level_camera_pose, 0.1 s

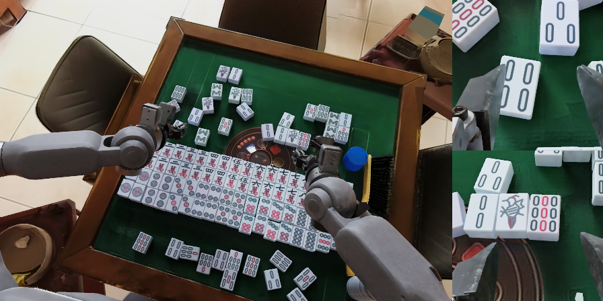R 230 881 382, 7 72 69, 99 1 -11, 52. L -146 919 486, 20 75 63, 95 0 -31, 44. Camera 992, 0 92 39, 100 0 0
R558720346507572569599501489052 L464730371520575563595500469044

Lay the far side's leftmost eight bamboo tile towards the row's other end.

R540723350509574567599500488052 L447724372526569568593500464045
